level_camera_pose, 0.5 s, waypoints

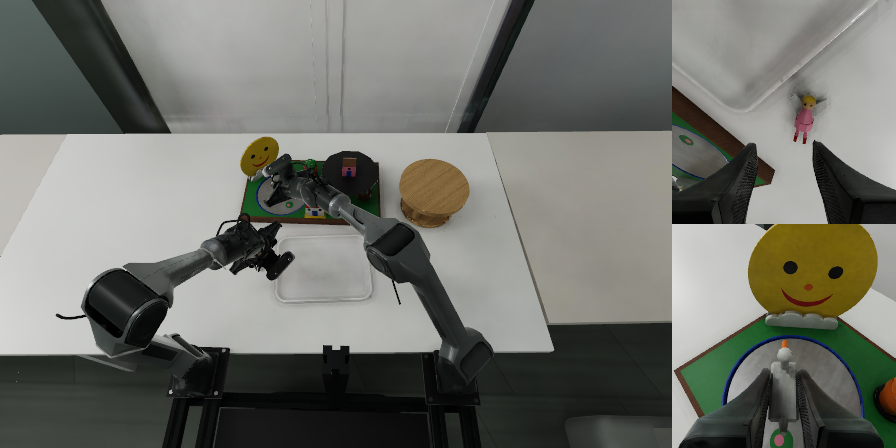R -165 812 626, -55 62 57, 71 -2 71, 22. L -197 829 421, -6 92 38, -67 25 -70, 45. Camera 907, 0 86 52, 100 0 0
R459703407445562557571498571022 L451707355494592538433525430045

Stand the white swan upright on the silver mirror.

R452710407443564552568500574009 L450709355485594532428512431044
